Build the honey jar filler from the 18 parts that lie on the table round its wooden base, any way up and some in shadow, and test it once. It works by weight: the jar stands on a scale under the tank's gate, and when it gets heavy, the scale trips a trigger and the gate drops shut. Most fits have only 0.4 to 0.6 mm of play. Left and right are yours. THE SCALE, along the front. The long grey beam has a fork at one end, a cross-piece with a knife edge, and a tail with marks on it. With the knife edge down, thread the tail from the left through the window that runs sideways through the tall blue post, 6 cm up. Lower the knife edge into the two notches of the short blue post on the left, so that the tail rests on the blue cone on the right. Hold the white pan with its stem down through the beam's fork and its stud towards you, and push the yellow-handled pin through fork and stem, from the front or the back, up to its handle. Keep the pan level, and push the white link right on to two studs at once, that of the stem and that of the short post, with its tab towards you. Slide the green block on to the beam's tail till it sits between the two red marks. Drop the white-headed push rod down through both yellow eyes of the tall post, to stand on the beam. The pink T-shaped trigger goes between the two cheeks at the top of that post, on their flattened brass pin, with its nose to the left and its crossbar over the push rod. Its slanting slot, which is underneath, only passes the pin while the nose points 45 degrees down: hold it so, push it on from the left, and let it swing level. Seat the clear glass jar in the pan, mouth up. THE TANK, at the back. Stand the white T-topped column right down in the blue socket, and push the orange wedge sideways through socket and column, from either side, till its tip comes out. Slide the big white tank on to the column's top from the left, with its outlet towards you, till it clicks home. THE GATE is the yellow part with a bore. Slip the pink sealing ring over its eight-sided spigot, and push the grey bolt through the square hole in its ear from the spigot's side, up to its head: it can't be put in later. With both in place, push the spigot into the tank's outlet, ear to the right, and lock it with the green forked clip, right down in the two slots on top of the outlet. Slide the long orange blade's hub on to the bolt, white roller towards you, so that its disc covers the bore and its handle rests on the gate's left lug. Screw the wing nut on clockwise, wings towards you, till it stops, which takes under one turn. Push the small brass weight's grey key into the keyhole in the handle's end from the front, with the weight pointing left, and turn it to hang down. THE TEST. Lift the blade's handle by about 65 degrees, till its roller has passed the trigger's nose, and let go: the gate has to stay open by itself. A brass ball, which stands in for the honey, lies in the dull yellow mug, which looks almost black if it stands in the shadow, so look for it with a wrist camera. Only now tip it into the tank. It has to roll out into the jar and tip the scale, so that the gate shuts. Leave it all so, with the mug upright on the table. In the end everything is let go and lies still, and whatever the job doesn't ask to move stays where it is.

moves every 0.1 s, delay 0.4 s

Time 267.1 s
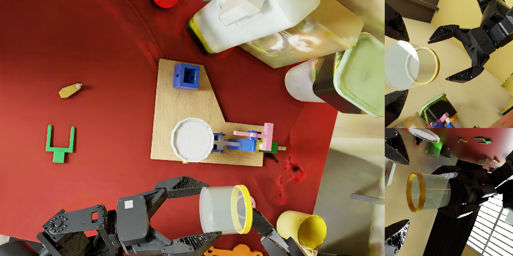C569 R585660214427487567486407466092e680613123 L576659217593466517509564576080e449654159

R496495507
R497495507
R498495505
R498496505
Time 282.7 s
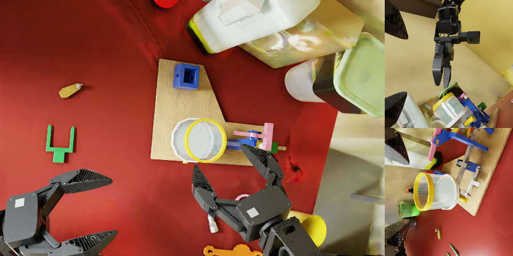C569 R577671242476570567406500466092e653569172 L535665227594478525498570572088e435639146

L483530554492490521500e493485532
L477528554493490522500e493483531
L472523552494490522500e494481530
L468518550495489522500e495480528
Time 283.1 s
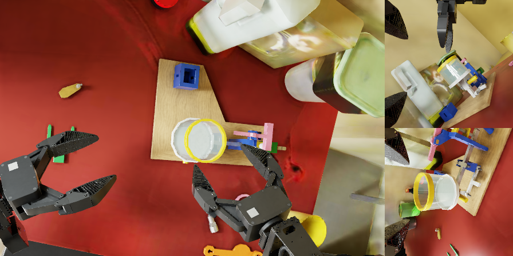C569 R577671242476570567406500466092e653569172 L532676246593502537474574562088e433635155

L466514545495489521500e496480525
L465509540496490519500e497480522
L466504534497491516500e497482518
L470502526498493513500e498484514
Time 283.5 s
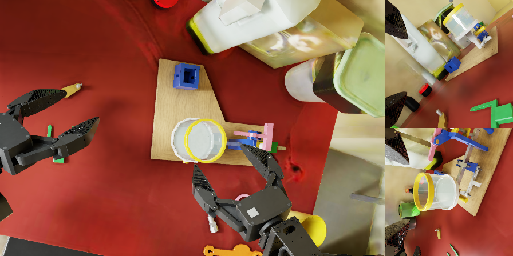C569 R577671242476570567406500466092e653569172 L519688269578537551439565545088e430628168

L477501518499495510500e499488510
L486500510499497507500e499492506
L495500503499499503500e500497502
hold
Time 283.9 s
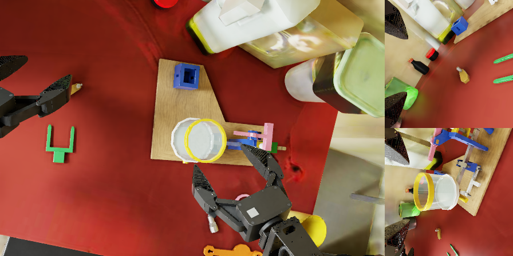C569 R577671242476570567406500466092e653569172 L508690281563553557423553535088e429622174

hold
hold
hold
L497501502500498501500e500500500
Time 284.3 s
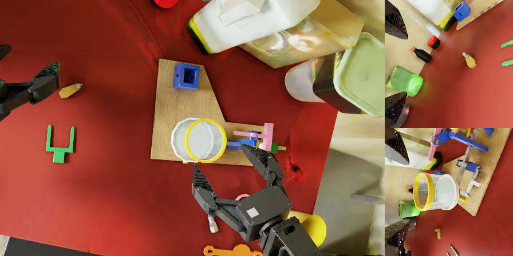C569 R577671242476570567406500466092e653569172 L504690283558557558419549533088e429620176

L492504505498496502500e500498502
L487508508496493504500e500495506
L478511511493489507500e500491509
L470513510491486508500e500488511
L461514509490484510500e500485511
L453515505488482512500e500484511
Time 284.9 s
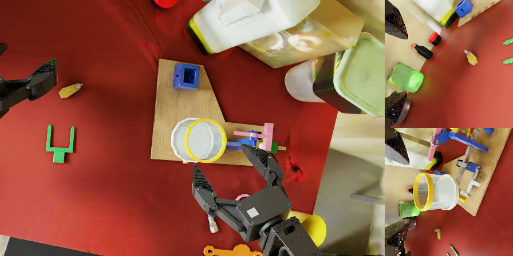C569 R577671242476570567406500466092e653569172 L501691285553561559416547526088e429619177

L447513500487481514500e500483511
L443510494487481514500e500481509
L442507488487481514500e499481508
L443503484487482513500e500482506
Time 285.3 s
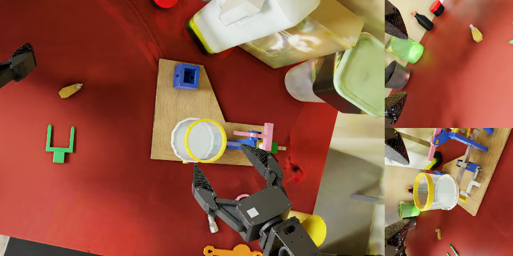C569 R577671242476570567406500466092e653569172 L486697288529576559407537498088e429614181

L449499482487484511500e500484505
L456497482489487510500e500486503
L467496485492490508500e499489502
L480498490495494505500e499493500
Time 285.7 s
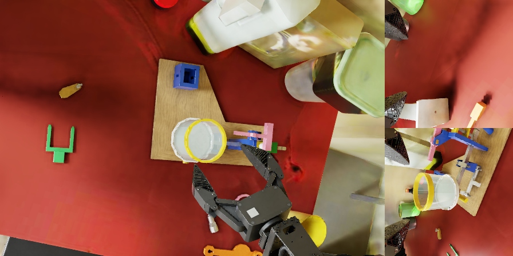C569 R577671242476570567406500466092e653569172 L460700283495590544408513464088e429607185

L492499496499498502500e500497500
L498500499
hold
hold
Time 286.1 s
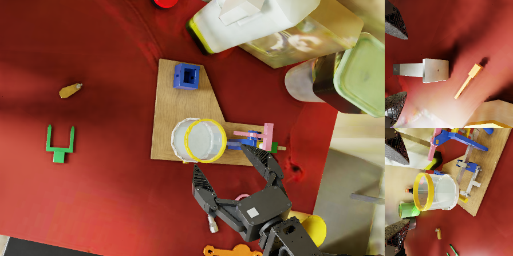C569 R577671242476570567406500466092e653569172 L449699278482593533412500452088e429603186

hold
hold
hold
hold
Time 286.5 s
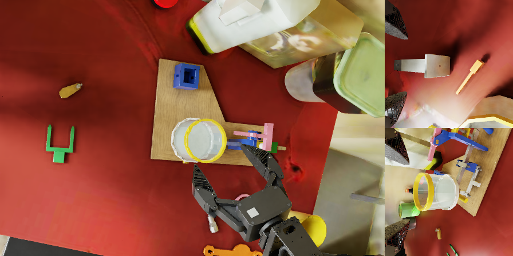C569 R577671242476570567406500466092e653569172 L448699278482592533412500452088e429602186

L500500500500500500466
L500500500500500500466
L500500500500500500471
L500500500500500500486
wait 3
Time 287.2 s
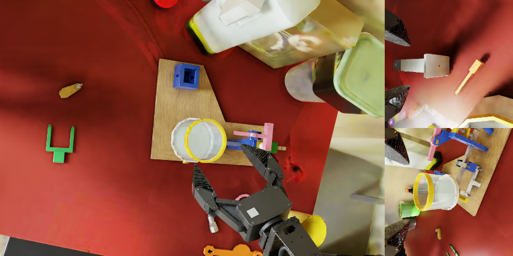C569 R577671242476570567406500466092e653569172 L448699278482592533412500452057e429602186

hold
L500506501
L499512502
L498515503
L497514504
L497513504
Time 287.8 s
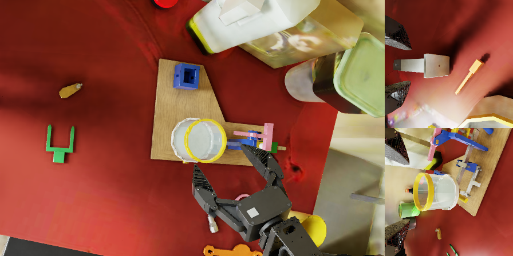C569 R577671242476570567406500466092e653569172 L449701278482592534412500453055e430604186

L498511503
L498511504
L497512505
L497514505
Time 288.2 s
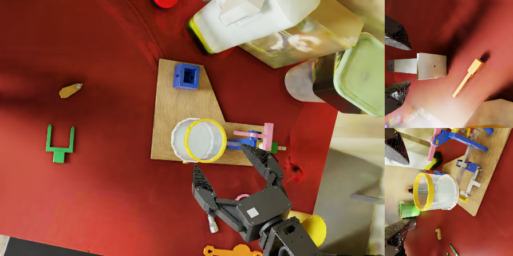C569 R577671242476570567406500467092e653569172 L448706279482592534412500453055e431610186

L498511504
L499507503
L498505503
L498503502500500500460
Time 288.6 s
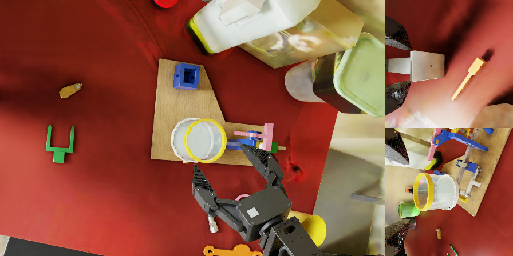C569 R577671242476570567406500467092e653569172 L447710281482592534412500453055e432614187

L499502501499500500460
L499500501500500500460
L499500501500500500471
L499500500500500500471
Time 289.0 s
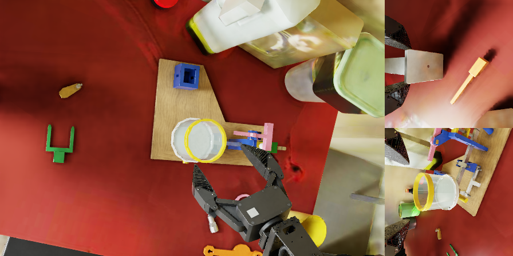C569 R577671242476570567406500467092e653569172 L447713281482593533412500452047e433617187

L499500500500500500471
L499494500
L500488500
L499471501
